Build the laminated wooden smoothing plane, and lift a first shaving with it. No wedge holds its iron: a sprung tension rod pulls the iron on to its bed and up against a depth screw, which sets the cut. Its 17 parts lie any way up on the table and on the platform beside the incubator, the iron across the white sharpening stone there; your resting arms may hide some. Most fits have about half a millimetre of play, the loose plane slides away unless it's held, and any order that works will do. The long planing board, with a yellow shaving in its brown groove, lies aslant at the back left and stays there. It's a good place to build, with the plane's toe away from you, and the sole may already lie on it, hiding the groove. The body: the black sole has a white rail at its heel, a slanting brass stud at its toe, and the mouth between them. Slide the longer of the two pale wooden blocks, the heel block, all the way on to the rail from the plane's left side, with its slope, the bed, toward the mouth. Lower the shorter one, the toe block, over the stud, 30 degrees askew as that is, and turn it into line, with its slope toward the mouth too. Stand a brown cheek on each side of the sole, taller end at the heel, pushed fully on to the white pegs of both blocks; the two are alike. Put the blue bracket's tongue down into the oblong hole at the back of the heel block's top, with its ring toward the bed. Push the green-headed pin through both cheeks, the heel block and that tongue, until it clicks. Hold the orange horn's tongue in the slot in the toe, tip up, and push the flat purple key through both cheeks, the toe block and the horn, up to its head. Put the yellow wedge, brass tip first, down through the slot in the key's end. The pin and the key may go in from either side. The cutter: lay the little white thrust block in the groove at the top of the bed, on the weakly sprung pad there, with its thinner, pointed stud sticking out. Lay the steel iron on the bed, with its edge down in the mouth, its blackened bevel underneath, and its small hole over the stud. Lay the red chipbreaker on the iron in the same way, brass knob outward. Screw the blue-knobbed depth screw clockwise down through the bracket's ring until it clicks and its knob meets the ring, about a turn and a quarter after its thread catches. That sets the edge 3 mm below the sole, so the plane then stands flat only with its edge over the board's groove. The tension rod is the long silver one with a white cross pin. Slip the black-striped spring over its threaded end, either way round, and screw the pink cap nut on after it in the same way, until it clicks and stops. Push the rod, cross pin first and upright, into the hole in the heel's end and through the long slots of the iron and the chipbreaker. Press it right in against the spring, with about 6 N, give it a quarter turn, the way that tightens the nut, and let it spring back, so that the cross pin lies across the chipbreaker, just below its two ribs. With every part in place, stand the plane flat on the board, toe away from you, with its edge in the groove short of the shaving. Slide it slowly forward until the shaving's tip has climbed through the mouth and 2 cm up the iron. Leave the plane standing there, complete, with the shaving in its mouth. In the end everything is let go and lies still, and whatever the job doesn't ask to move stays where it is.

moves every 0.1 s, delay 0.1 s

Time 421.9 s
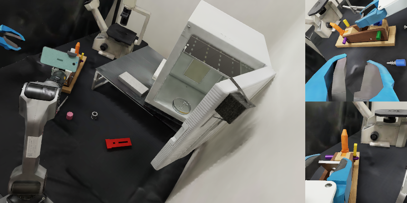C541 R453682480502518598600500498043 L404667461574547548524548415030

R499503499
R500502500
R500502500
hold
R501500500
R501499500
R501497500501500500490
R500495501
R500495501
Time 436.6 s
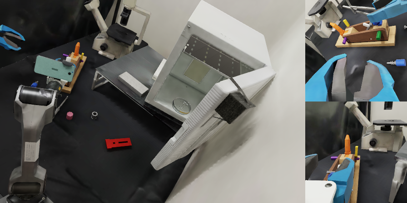C541 R453677466502507600600501498055 L404667461574547548524548415030

hold
hold
hold
R498498498499499499500
R495496495497497497500
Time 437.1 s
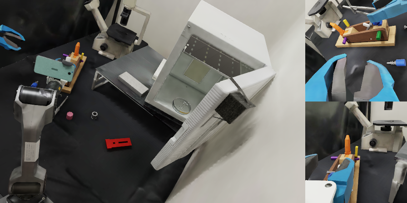C541 R453677466502507600600501498055 L404667461574547548524548415030

R491493488494493493508
R487491482492489489508
R490492475490488485509
R497495471489489482506
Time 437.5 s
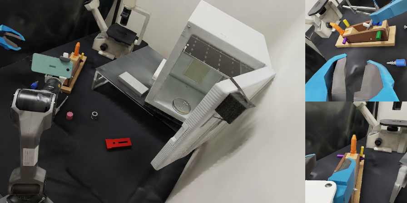C541 R449673461493514599599492509065 L404667461574547548524548415030

R506499467489492480509
R513503465489494479506
R518509466488495478506
R521513468488496477500
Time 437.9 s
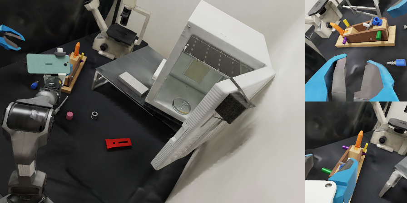C541 R450671449488527596594473519074 L404667461574547548524548415030

R520518472488496477500
R517522474489496478500
R515525476489496478500
R514525476489495477500
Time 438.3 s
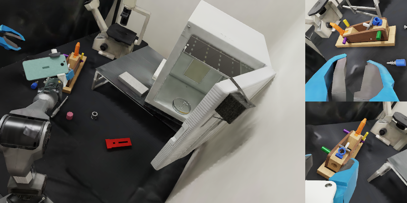C541 R455676440491541591585455528076 L404667461574547548524548415030

R512524475488494477500
R511522473488493478500
R511521472488492478500
R512520471488491479500
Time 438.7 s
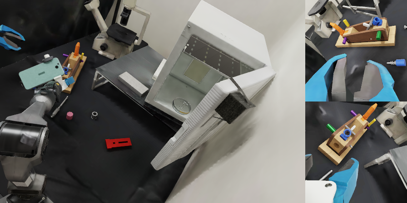C541 R459682432496553585570441540076 L404667461574547548524548415030

R512521470487490479500
R511521468487490480500
R511519467487490481500
R512518467487489481500
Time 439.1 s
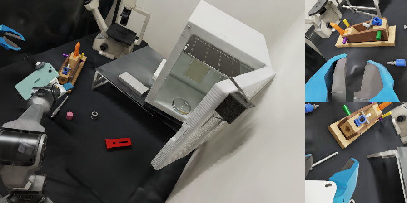C541 R462688422500564577552434555076 L404667461574547548524548415030

R514517466486488480500
R514517465486488481500
R518517467486489481500
R523518470486490481500
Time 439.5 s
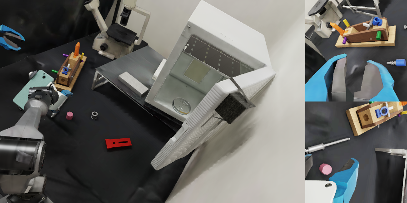C541 R466692411504574568531435569076 L404667461574547548524548415030

R532519474486492480500
R539519477487493478500
R531514485491495484500
R535514485490495483500
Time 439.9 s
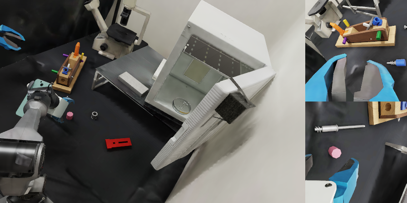C541 R474696404513579559512439579076 L404667461574547548524548415030

R540515484488495482500
R535514486489496485500
R538514483488496484500
R541513481487496482500
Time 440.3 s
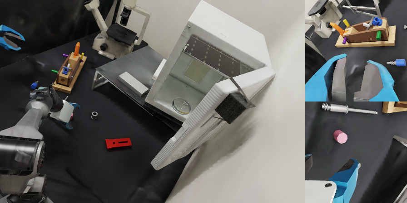C541 R483699401521582553500445584076 L404667461574547548524548415030

R534511484489497485500
R537510482487497484500
R541509480486496483500
R534507483488497486500
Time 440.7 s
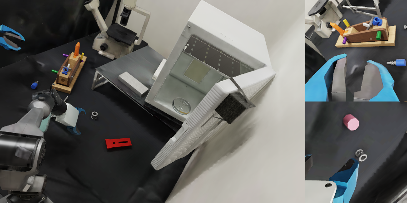C541 R493701397532583546488455589076 L404667461574547548524548415030

R537506480487496485500
R541505478485496483500
R534504482487497486500
R535503480486497485500
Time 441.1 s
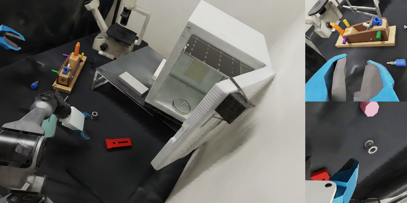C541 R502701392541582539478468592076 L404667461574547548524548415030

R534501480487497486500
R533501481487497486500
R531500481487497488500
R527499483488498489500
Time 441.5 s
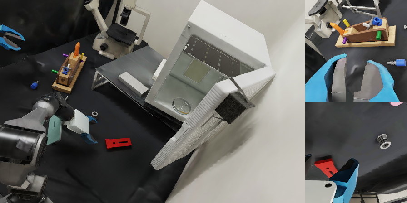C541 R510701388550580533471480593076 L404667461574547548524548415030

R525499485489498490500
R522500486491499491500
R519500487492499493500
R516500489493500494500
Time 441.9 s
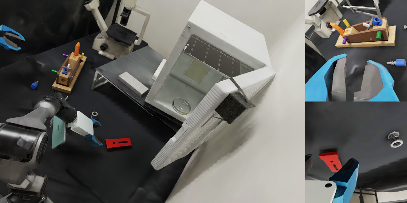C541 R514700386554579529467488594076 L404667461574547548524548415030

R515500489493500494500
R516500489493500494500
R517499489492500494500
R515500489493500494500
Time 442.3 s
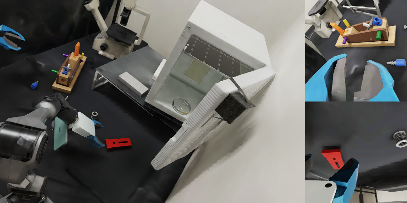C541 R517700385557578527466492594076 L404667461574547548524548415030

R512500491494500495500
R510500493496501496500
R509500493496501497500
R508501493496501497500
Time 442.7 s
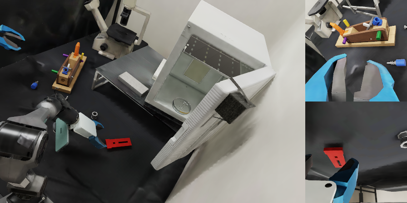C541 R518700384558577526465495593076 L404667461574547548524548415030

R508501493496501497500
R507501494497501498500
R505500496
R502500498
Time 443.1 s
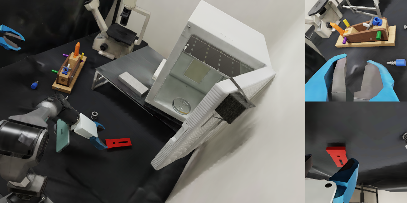C541 R520700383560577523466498594076 L404667461574547548524548415030

hold
hold
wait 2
R505507502
R510514504500500499500
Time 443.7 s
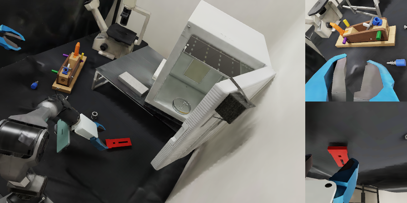C541 R520700382560577522466499594076 L404667461574547548524548415030

R515522506
R516526509501500499500
R514523510
R510520510
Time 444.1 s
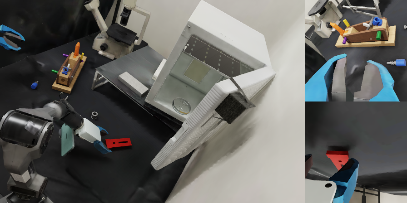C541 R526708383562576520466502594076 L404667461574547548524548415030

R507515508
R506513507
R503508505
R500504504
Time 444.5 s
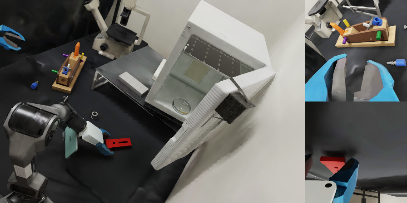C541 R529712384562576521466502594076 L404667461574547548524548415030

R498502502502501501460
R498502502502501501460
R498502502502501501472
R498501502501500501485
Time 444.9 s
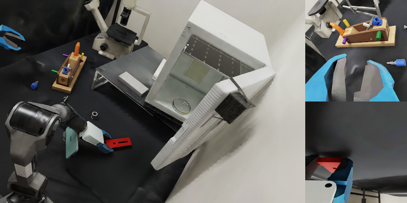C541 R529712385562575521466501594049 L404667461574547548524548415030

R498501501501500501485
R498501501501500501485
R498491501
R498480501
R499471501
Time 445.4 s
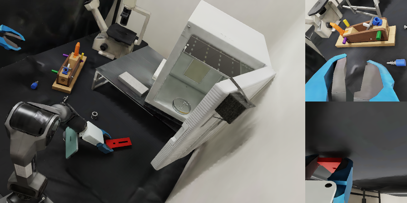C541 R528712384561577521466501594049 L404667461574547548524548415030

R501462501
R504470500
R504481499
R503489499
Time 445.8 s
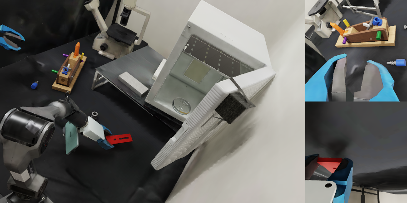C541 R528705385560577522466500594049 L404667461574547548524548415030

R503491500
R503490500
R503492501
R502495501
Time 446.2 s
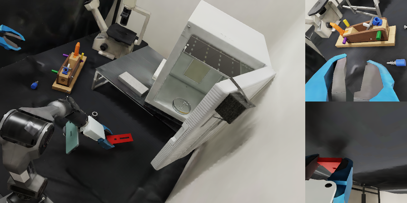C541 R528703385561576522466500594049 L404667461574547548524548415030

R501498501
hold
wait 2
R500495501502500500490
R500491502505501500490
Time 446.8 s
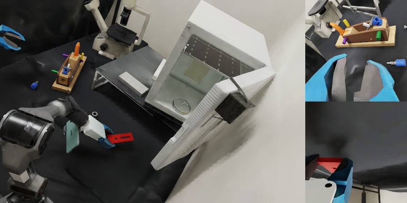C541 R528702385561576522466500594049 L404667461574547548524548415030

R500480505511503501490
R500473506516505501490
R500467507520507502490
R499464509522507502490
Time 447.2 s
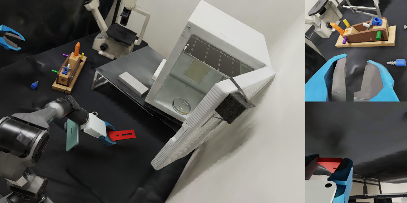C541 R529694386562572530471487595049 L404667461574547548524548415030

R497463510523506503490
R496463511524505503490
R490472517523504506490
R485480523522503509490
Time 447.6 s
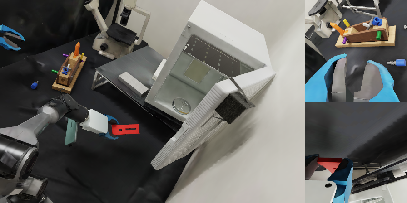C541 R528682387564565541480463591049 L404667461574547548524548415030

R478490533521501513490
R472496541521500516490
R477498533515499511490
R475499534514499512490
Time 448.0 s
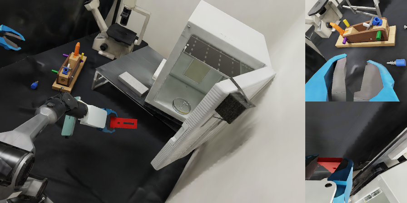C541 R523680395557564552490443581049 L404667461574547548524548415030

R472500536515499514490
R477501530512498511490
R473499534513498513490
R470498537514498514490
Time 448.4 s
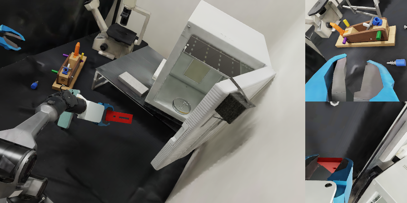C541 R517680402551563559499432574049 L404667461574547548524548415030

R465495542517498517490
R462493544518499519490
R461490544518499520490
R461489543518499521490
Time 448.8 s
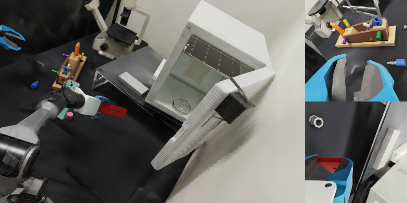C541 R508679413541561568514422561049 L404667461574547548524548415030

R461487542518499521490
R461485541518499521490
R461482540518499521490
R461480539518499521490
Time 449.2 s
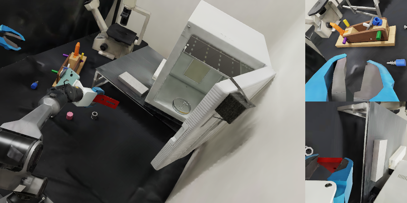C541 R499675424530556577533418547049 L404667461574547548524548415030

R461478538518498521490
R461476537517498522490
R461473536517498522490
R462471535517499522490
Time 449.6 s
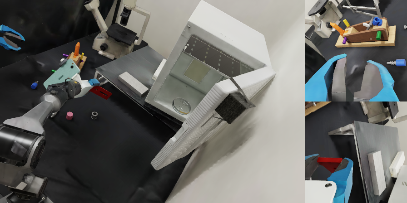C541 R489670433520549585552421533049 L404667461574547548524548415030

R463469533517499522490
R464467532517499523490
R465465531517498523490
R465463530517498523490
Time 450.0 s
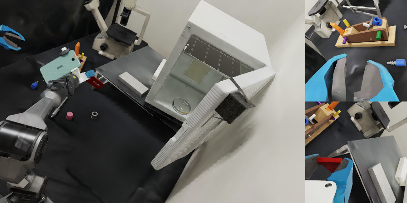C541 R480663441512540591569431521049 L404667461574547548524548415030

R466461528517498524490
R468460527517498524490
R469462527516498524490
R469465528515497524490
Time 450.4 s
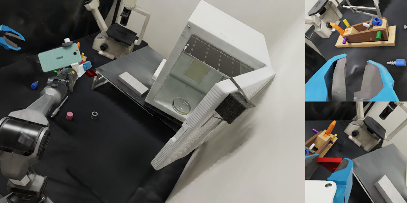C541 R472655449505529596584447512049 L404667461574547548524548415030

R468477533513497525490
R468487536511497526490
R470498539509498525490
R473505539508499526490
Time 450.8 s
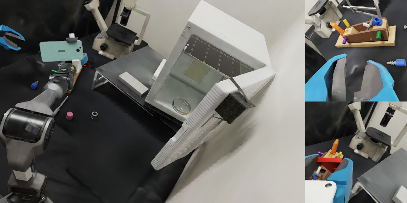C541 R464655459498522598595469509049 L404667461574547548524548415030

R480500529508499519490
R482501528508500519490
R484499528508501519490
R485497526508501518490
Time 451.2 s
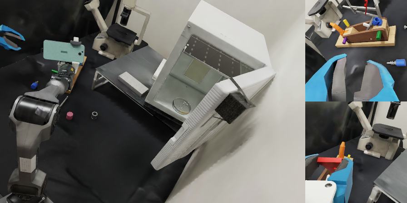C541 R460662468496520598599487507049 L404667461574547548524548415030

R488497523508502516490
R490496519508502514490
R491494517508502513490
R493492515507501512490
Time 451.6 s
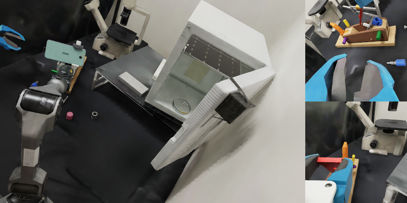C541 R457667473496518598600500504049 L404667461574547548524548415030

R494490513507501510490
R495487510507501508490
R495487509507501507490
R495489509507501507490
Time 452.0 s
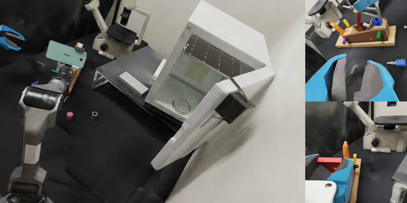C541 R457669476496517599600507503049 L404667461574547548524548415030

R495491509506501508490
R495492509506501508490
R495492507505501506490
R495492505505500505490
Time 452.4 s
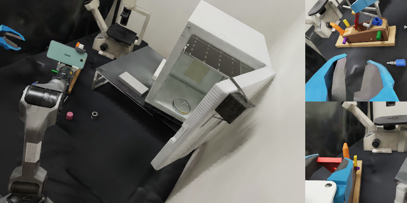C541 R456669478497514599599511502049 L404667461574547548524548415030

R496492503504500503490
R496491502504500503490
R496492502504500503490
R496492502504500503490
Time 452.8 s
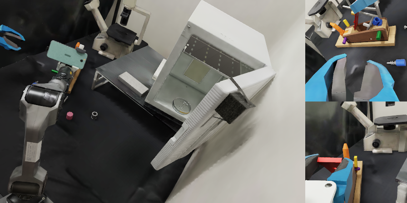C541 R456669478497514599599512502049 L404667461574547548524548415030

R497492502503500503490
R498492501503500502490
R500493501
R500495500
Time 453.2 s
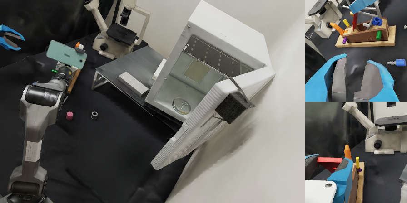C541 R455668479496511599599514502049 L404667461574547548524548415030

R500498500
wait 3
R500502500
R500504500
R500506500
R500509500
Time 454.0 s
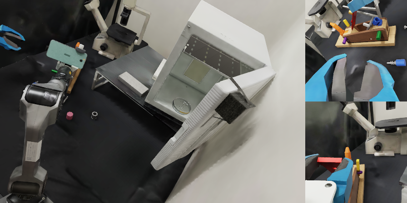C541 R455667479496510599599514502049 L404667461574547548524548415030

R499509499
R499510499
R499510499
R500508500499500500490
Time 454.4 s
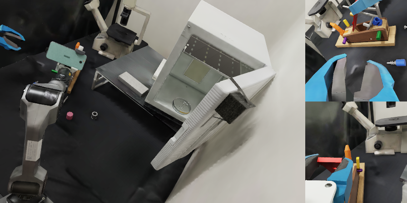C541 R455670479496510599599514502049 L404667461574547548524548415030

R502508500
R503507499
R504506499
R505506499
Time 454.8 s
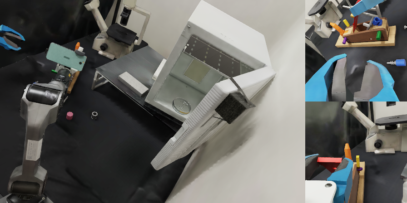C541 R455671479496510599599515502049 L404667461574547548524548415030

R505507499499499498490
R505507499499500497490
R504508499499500496490
R502508499498500495490
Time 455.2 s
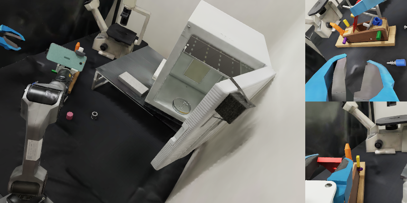C541 R455671479496510599599515503049 L404667461574547548524548415030

R500509499498500493490
R498509500498500493490
R498511500498501493490
R498512500498501493490
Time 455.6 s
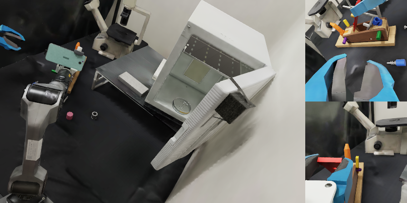C541 R454672479496510599600509503049 L404667461574547548524548415030

R499513500498501495490
R499513499498500496490
R500510499
R500509499
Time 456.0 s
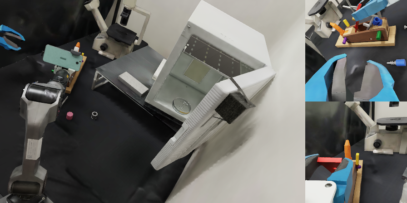C541 R454675479497512599600505502049 L404667461574547548524548415030

R501510500
R501510499
R501512499
R500512499
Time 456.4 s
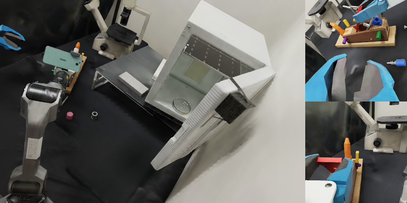C541 R454677479497512599600505502049 L404667461574547548524548415030

R500512499
R500512499
R500511499
R500509499
